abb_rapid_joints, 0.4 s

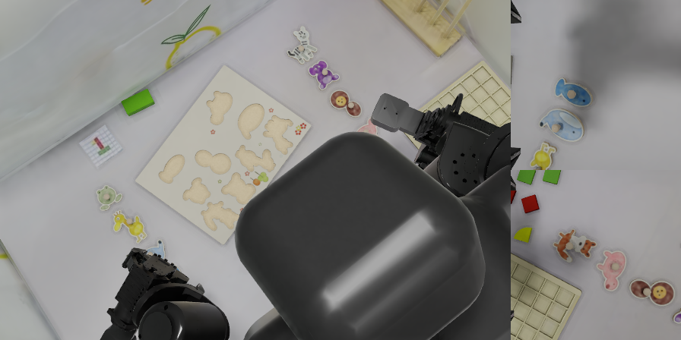R joints 49 -14 9 -138 76 78 79, 98 -299 110, 0 0 -100, 47 -88 0, 107. L joints 23 37 -36 -132 130 -69 64, 201 190 83, 8 -18 -98, 92 38 0, 107. Camera 115 66 1236, 13 -9 -99, -59 -81 0
T_ROB_R: MoveAbsJ [48.9,-14.2,9.4,-138.0,76.2,77.9,78.5], vmax, fine, tool0;
T_ROB_R: g_MoveTo 106.7;
T_ROB_L: MoveAbsJ [22.9,36.5,-35.7,-131.8,130.4,-69.0,64.4], vmax, fine, tool0;
T_ROB_L: g_MoveTo 106.9;

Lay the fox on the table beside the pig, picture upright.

Stop;
